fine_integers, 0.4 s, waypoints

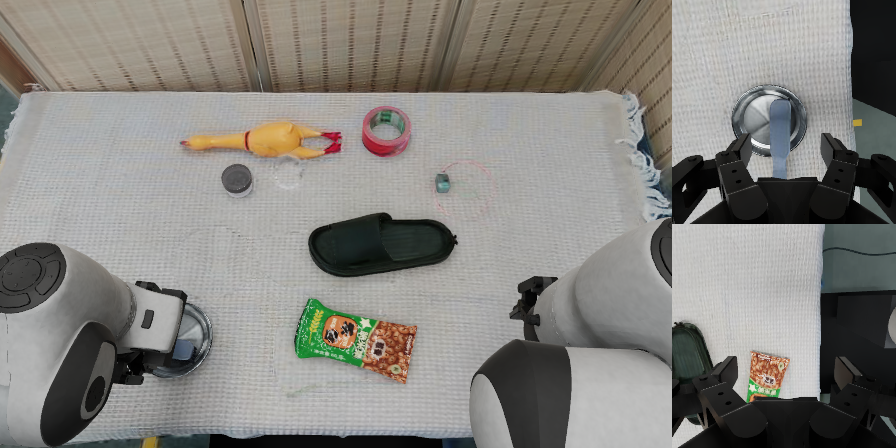R 336 -253 301, 1 -1 -100, -100 0 -1, 85. L 345 251 176, 2 1 -100, -100 6 -2, 62. Camera 224 -29 893, 42 2 -91, 6 -100 0
33567,-25289,30103,22195,-22161,239,8494,34512,25126,17560,-21416,22731,-104,6208

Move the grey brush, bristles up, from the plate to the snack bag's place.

33567,-25289,30102,22195,-22161,239,8494,34940,25926,11629,-21368,23033,84,6200
